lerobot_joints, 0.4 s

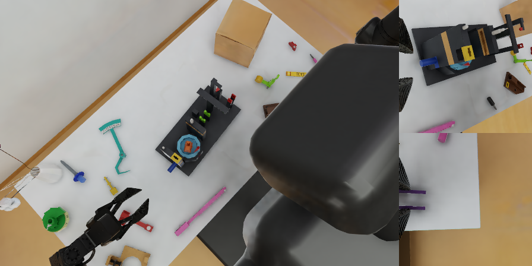R joints -51 -75 131 -93 169 -18 -4, 89 -520 30, 0 -8 -100, -100 2 0, 24. L joints 27 47 7 -99 -1 -22 -72, 243 251 217, 1 -74 -68, -99 10 -13, 31. Camera 140 119 1049, 14 -14 -98, -70 -71 0
{"right_j1.pos": -51.1, "right_j2.pos": -74.8, "right_j3.pos": 130.9, "right_j4.pos": -92.6, "right_j5.pos": 169.0, "right_j6.pos": -17.6, "right_j7.pos": -3.7, "right_grip.pos": 25, "left_j1.pos": 26.8, "left_j2.pos": 46.7, "left_j3.pos": 6.7, "left_j4.pos": -99.3, "left_j5.pos": -1.3, "left_j6.pos": -22.4, "left_j7.pos": -72.4, "left_grip.pos": 32}

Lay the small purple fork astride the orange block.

{"right_j1.pos": -57.0, "right_j2.pos": -80.0, "right_j3.pos": 126.8, "right_j4.pos": -114.5, "right_j5.pos": 158.0, "right_j6.pos": -38.1, "right_j7.pos": -4.9, "right_grip.pos": 13, "left_j1.pos": 26.8, "left_j2.pos": 46.7, "left_j3.pos": 6.7, "left_j4.pos": -99.3, "left_j5.pos": -1.3, "left_j6.pos": -22.4, "left_j7.pos": -72.4, "left_grip.pos": 32}
